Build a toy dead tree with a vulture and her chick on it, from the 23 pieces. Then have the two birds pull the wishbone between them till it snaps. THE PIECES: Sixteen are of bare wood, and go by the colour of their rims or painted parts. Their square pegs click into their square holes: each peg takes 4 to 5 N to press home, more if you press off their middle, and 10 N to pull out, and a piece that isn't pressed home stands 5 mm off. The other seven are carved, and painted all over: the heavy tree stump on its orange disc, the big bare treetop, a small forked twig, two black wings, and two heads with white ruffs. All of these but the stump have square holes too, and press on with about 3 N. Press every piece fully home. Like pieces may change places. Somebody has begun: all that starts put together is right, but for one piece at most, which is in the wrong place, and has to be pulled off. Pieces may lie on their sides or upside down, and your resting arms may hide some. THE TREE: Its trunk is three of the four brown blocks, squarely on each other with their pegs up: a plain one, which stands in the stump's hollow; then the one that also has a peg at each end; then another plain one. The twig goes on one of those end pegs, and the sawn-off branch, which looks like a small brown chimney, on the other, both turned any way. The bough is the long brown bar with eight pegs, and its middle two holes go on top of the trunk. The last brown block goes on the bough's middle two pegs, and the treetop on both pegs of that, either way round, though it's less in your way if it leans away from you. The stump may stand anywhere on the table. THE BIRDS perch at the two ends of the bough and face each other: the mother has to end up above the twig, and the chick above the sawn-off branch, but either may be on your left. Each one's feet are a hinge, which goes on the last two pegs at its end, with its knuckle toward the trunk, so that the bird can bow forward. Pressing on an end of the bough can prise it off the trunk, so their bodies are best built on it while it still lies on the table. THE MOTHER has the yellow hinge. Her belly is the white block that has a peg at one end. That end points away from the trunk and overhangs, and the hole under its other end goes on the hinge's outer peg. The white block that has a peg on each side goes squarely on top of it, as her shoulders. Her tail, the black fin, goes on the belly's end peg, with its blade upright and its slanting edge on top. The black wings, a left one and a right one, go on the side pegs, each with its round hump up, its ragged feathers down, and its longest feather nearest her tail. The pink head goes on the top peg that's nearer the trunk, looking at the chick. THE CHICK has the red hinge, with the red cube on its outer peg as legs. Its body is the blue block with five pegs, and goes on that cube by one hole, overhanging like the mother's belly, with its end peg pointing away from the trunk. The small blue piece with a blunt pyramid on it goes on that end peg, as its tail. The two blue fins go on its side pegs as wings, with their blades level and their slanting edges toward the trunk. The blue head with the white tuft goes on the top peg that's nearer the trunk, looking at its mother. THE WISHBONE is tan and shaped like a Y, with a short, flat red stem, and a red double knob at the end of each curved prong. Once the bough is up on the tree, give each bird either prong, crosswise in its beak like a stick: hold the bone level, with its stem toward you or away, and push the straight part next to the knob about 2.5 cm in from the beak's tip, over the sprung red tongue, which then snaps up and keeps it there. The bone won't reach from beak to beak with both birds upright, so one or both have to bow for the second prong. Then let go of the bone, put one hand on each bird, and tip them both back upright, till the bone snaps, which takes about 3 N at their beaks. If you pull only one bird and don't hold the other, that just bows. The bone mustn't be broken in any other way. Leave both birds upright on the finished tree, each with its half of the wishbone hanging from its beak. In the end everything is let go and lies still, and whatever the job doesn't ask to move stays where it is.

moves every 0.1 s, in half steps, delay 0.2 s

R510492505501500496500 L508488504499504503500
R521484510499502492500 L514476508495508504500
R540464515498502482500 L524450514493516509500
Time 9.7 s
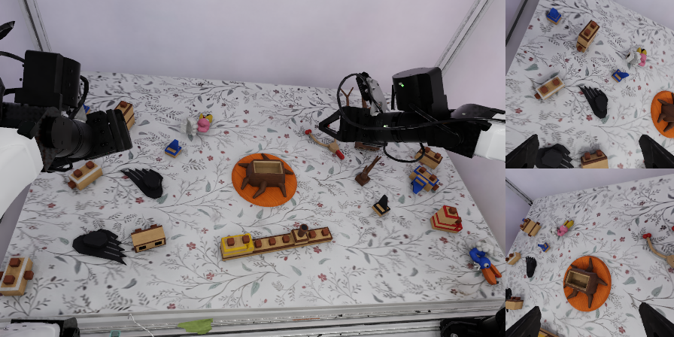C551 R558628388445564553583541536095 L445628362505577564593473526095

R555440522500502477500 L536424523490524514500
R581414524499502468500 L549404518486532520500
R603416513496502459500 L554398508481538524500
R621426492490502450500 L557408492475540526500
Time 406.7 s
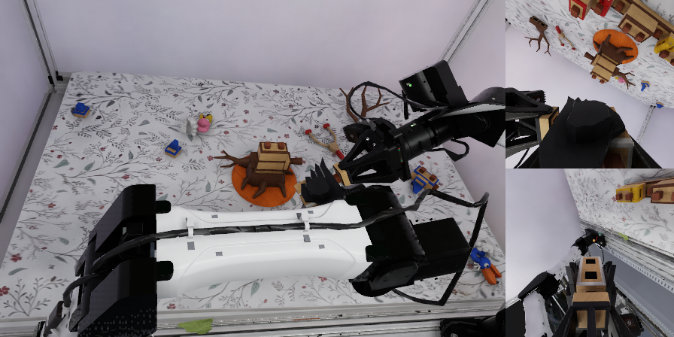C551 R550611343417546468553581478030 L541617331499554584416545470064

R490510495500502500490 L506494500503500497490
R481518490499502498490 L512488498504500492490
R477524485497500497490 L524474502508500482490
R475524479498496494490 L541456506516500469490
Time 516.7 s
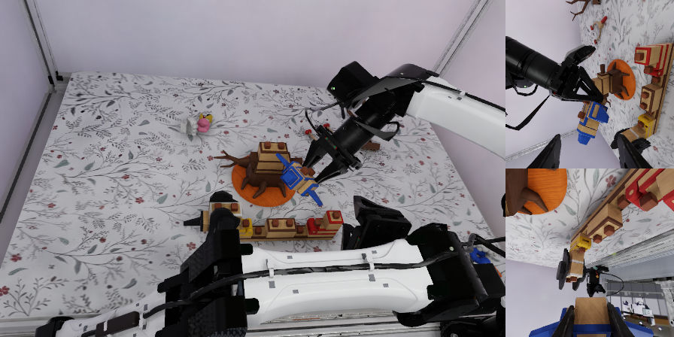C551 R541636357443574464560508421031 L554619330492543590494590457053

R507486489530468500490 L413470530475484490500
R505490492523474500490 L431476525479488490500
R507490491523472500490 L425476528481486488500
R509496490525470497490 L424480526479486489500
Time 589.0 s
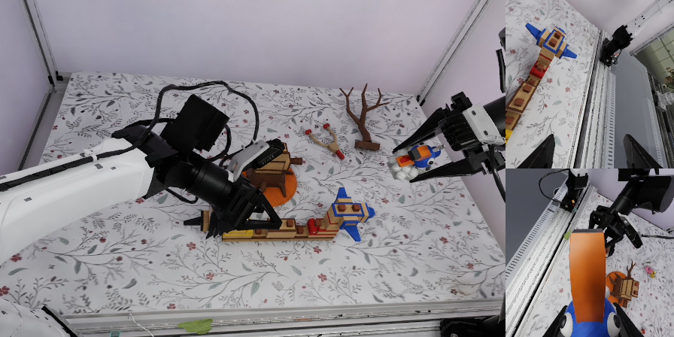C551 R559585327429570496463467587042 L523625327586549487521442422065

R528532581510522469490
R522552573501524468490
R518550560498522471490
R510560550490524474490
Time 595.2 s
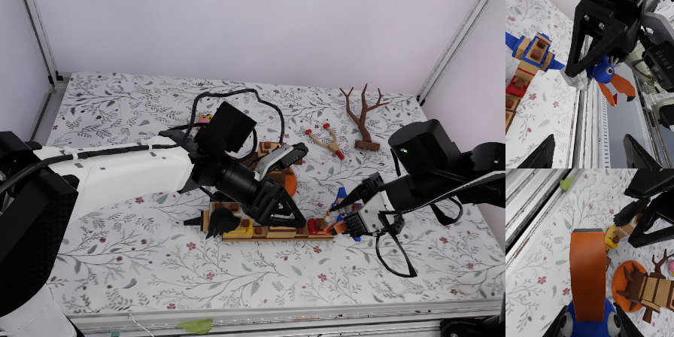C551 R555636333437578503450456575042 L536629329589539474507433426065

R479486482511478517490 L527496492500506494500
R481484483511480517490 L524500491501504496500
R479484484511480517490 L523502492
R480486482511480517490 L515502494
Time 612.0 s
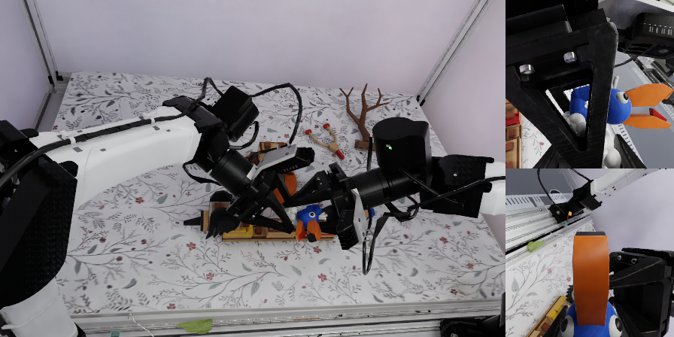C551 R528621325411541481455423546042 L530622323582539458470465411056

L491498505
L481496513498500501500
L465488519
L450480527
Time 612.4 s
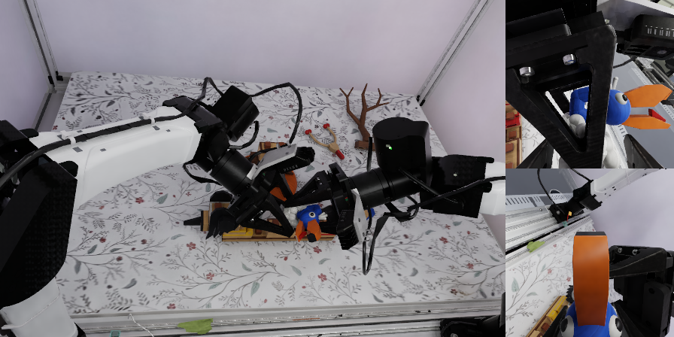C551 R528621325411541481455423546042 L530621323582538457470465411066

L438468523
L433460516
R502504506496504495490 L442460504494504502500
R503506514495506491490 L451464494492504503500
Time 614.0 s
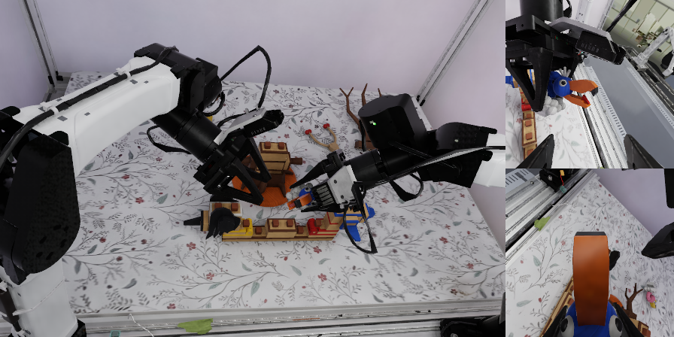C551 R534627338425566496454453575042 L517612330582538458471465411066

R567540531473540455490
R570538528473540455490
R575534526475540454490
R578532522475540454490
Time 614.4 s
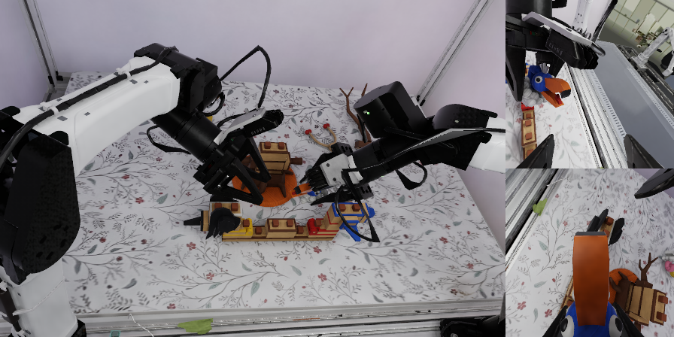C551 R541630344438578500462469587042 L517612330582538457471464411066

R582528519475540454490
R585526516476540453490
R585526511477536455490
R581524506480532458490
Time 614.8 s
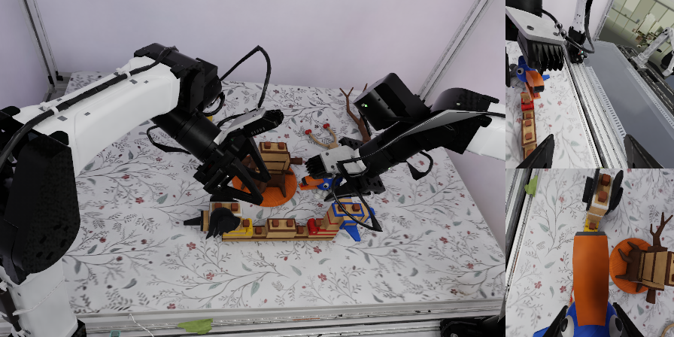C551 R549632348453588502475484595042 L517612330582538457471464411066

R569522502482526464490
R553526500485520471490
R540528498488514479490
R533530498491510482490
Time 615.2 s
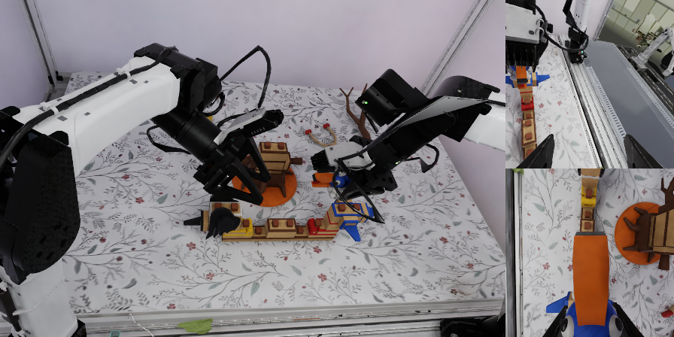C551 R558633349467594502487494599042 L517612330582538457471464411066

R529528498493508486490
R526532497493506486490
R524536496491504488490
R524538496491502488490
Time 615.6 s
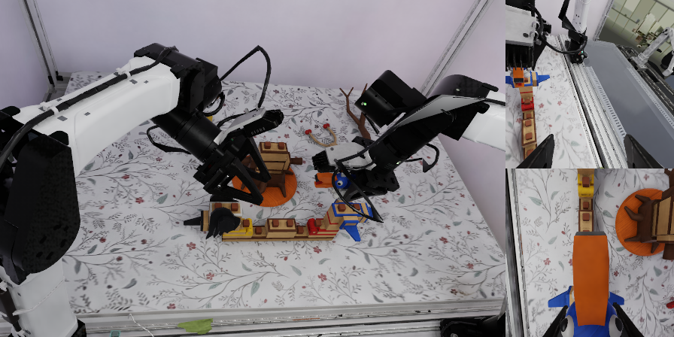C551 R560634350471596502491495600042 L517612330582538458471465411066

R520536497492502490490
R516532498495502491490
R515530499495502491490
R515528499495502491490
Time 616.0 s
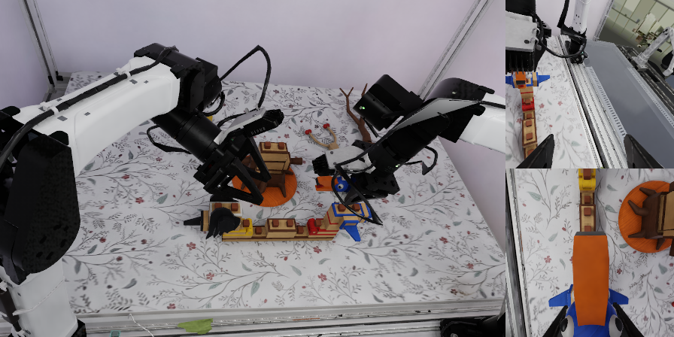C551 R561636349473596501492497600042 L517612330582538458470465411066

R515526499495502493490
R515526499495502491490
R515526499495502491490
R515522499495500491490
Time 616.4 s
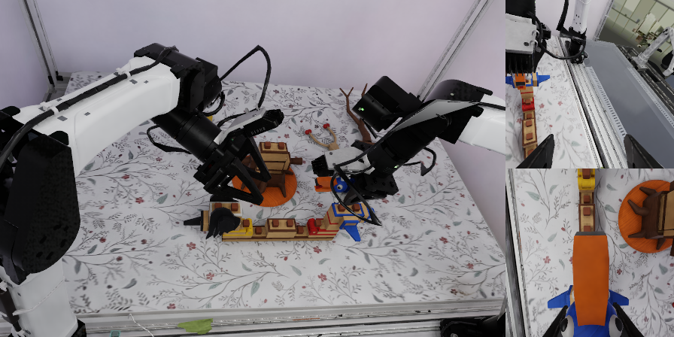C551 R561637349473596501492497600042 L517612330582538458470465411066

R514522497495500493490
R514522497495500493490
R512518498495500493490
R506508500
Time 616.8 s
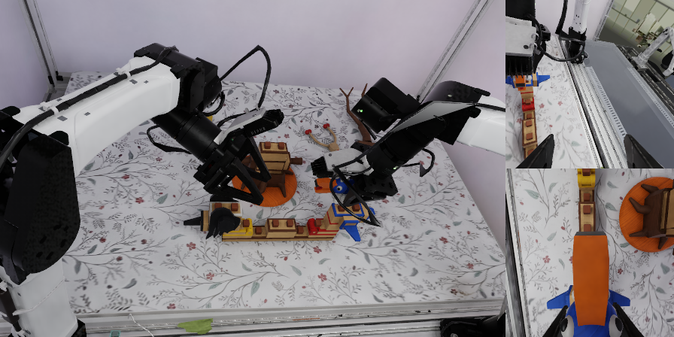C551 R561638349474597500493498600042 L517612330582538458470465411066

R504502499
R504498499
R503496497
R501496497
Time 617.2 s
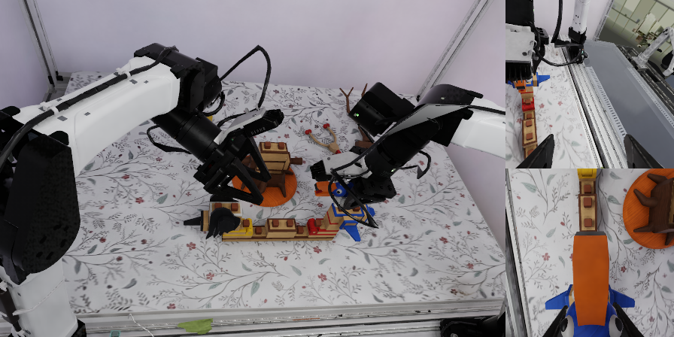C551 R562641349476597499493499600042 L517612330582538458470465411066

R501496497
R501496497
R500496500
R498496501
R498496501
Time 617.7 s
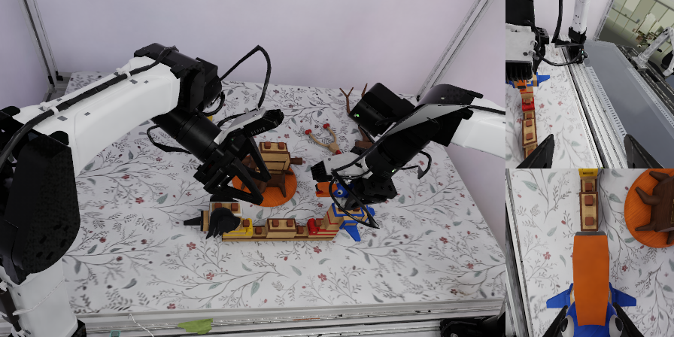C551 R563641349477597499493500600042 L517612330582538458470465411066

R498496501
R497498499
R497502499
R497506499
R497510499
R497510499
R497512499
R496508499
R496508499
R496506499
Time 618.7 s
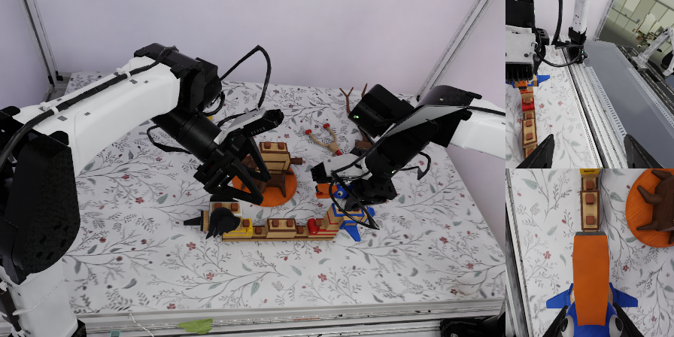C551 R563641349477597498493500600042 L517612330582538458470465411066

R496506499
R496506499
R496506499
R497506499
R497504499
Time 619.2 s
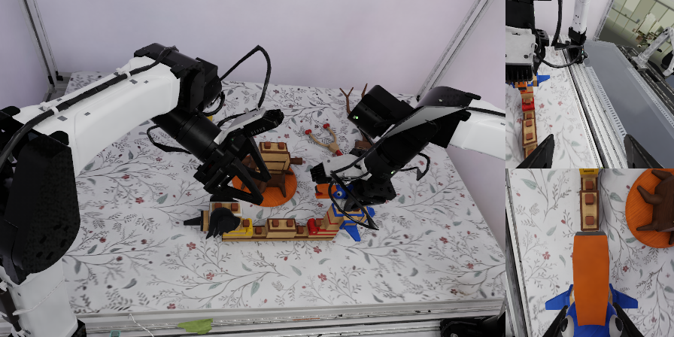C551 R563642349477597498493500600042 L517612330582538458470465411066

hold
hold
hold
hold
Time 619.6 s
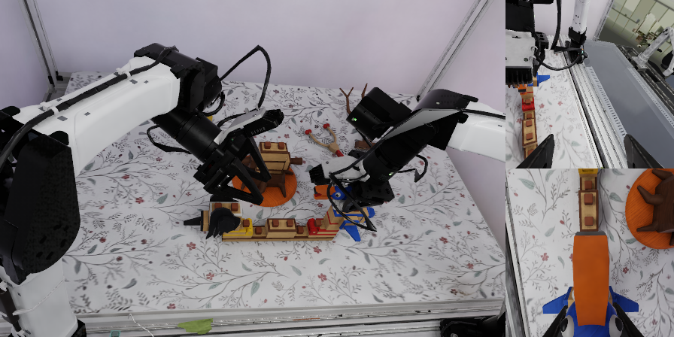C551 R563643349476597499493500600042 L517612330582538458470465411066

R499498498
R499500498
R499502498
R500504500
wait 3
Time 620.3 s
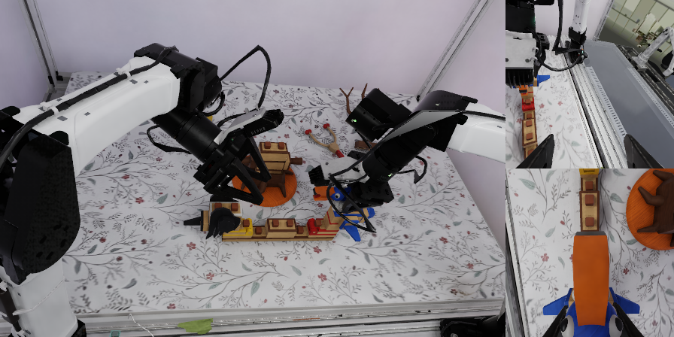C551 R562643349476597499492499600042 L517612330582538458470465411066

hold
R504512499501502496490
R508524497
R512534493497502491490
R520538491493502486490
R523540492485500482490
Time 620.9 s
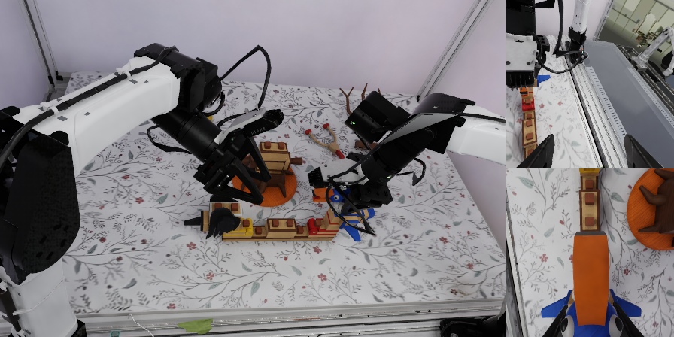C551 R562645349476597500492499600042 L517612330582538458470465411066

R528546494477496479490
R523544494480496475490
R520542491487496471490
R522544485496500472490
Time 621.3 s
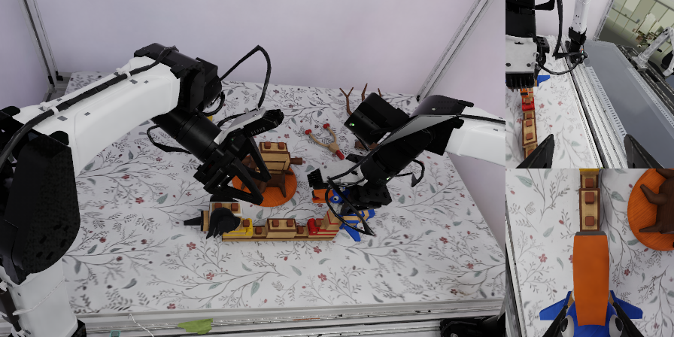C551 R562645349477597499492500600042 L517612330582538458470465411066

R525544480501504474490
R530546483504508482490
R535548485502512489490
R536548489495512493490
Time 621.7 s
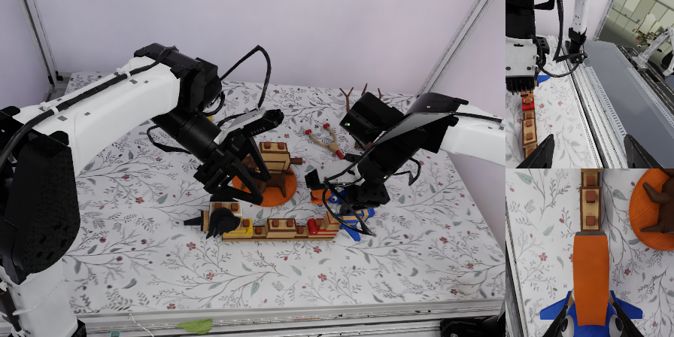C551 R562645349479598500491498600042 L517612330582538458470465411066

R533548492487510494490
R531548497479504489490
R530546502472502487490
R526546497477500479490
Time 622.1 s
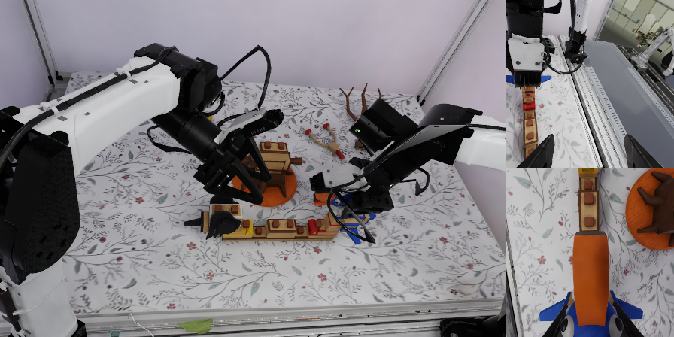C551 R563645348473596504493494600042 L517612330582538458470465411066

R524544489483498472490
R514530491492498477490
R507516495496498484490
R504506499497498491490
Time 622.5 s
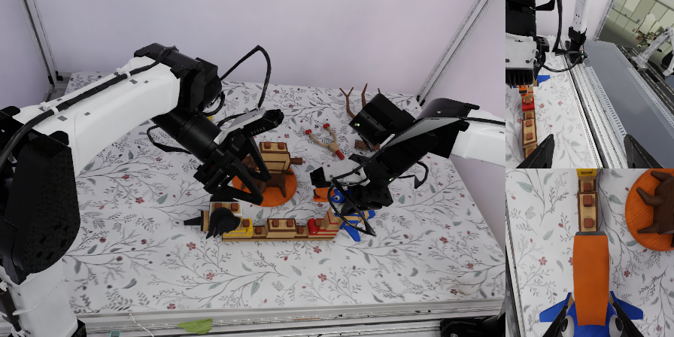C551 R562645349473596500494498600042 L517612330582538458470465411066

R499496503499498496490
R499498503
R499498503
R499498503
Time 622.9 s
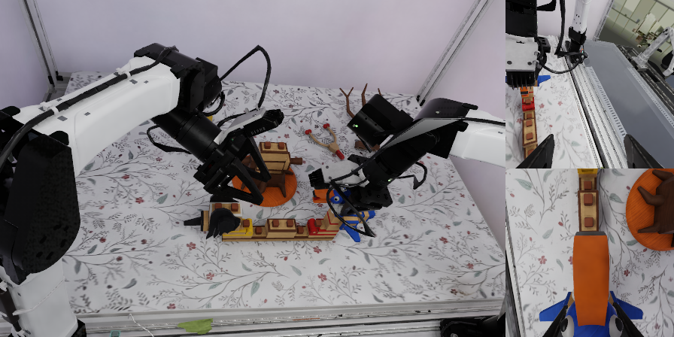C551 R562645349474597501493498600042 L517612330582538458470465411066

R499498503
R499498503
R499498503
R498498505
R497498503
R497498503
hold
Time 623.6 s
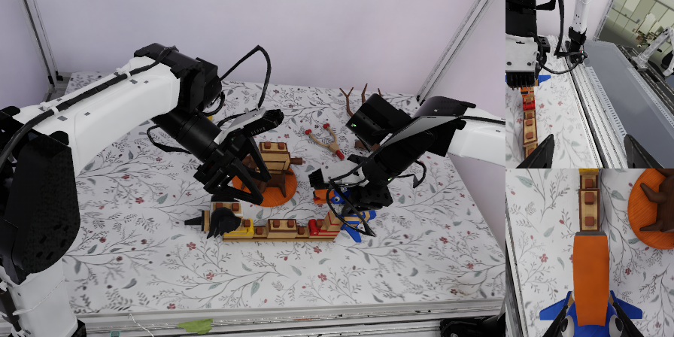C551 R563645349476597499493499600042 L517612330582538458470465411066

hold
hold
R498500501500500500524 L500500500500500500529
R500500500500500500524 L500500500500500500529
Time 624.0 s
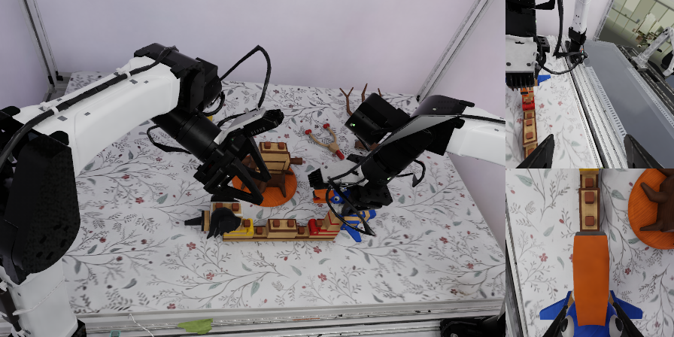C551 R563645349477597499493499600042 L517612330582538458470465411066

R500502500500500500520 L500500500500500500518
R504506499
R508496499 L493498511506500498500
R511486500 L489496521509500497500
